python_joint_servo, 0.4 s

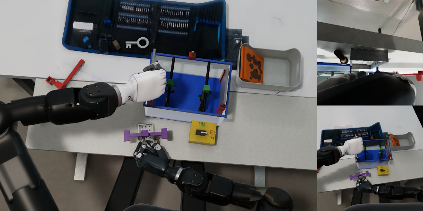R joints -40 -21 81 -9 -122 3 9, 337 96 31, 74 37 -56, -45 89 0, 14, tips -33 91 166, -35 131 177, -33 94 115, -52 95 112, -70 99 108. L joints -87 56 -82 -18 55 -6 -16, 492 98 253, 70 4 -71, 7 -100 1, 4, tips 4 96 162, 5 128 172, 14 99 111, 32 102 111, 50 107 111. Camera 145 10 1279, 25 5 -97, 20 -98 0
right.servo_j([-0.704, -0.367, 1.420, -0.153, -2.135, 0.046, 0.149])
right.gripper.move(0.014)
right.move_thumb(-0.033, 0.091, 0.166)
right.move_index(-0.035, 0.131, 0.177)
right.move_middle(-0.033, 0.094, 0.115)
right.move_ring(-0.052, 0.095, 0.112)
right.move_little(-0.070, 0.099, 0.108)
left.servo_j([-1.520, 0.973, -1.436, -0.318, 0.955, -0.109, -0.272])
left.gripper.move(0.004)
left.move_thumb(0.004, 0.096, 0.162)
left.move_index(0.005, 0.128, 0.172)
left.move_middle(0.014, 0.099, 0.111)
left.move_ring(0.032, 0.102, 0.111)
left.move_little(0.050, 0.107, 0.111)

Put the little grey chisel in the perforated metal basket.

right.gripper.move(0.020)
left.servo_j([-1.509, 0.966, -1.464, -0.317, 0.951, -0.085, -0.270])
left.gripper.move(0.000)
left.move_index(0.005, 0.129, 0.172)
